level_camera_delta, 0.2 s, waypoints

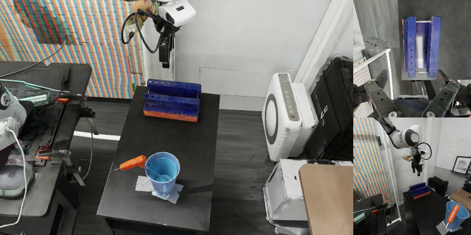R -27 623 697, 0 100 -1, -15 -1 -99, 88. Camera 821, 0 80 60, 100 0 0

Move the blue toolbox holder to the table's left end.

done
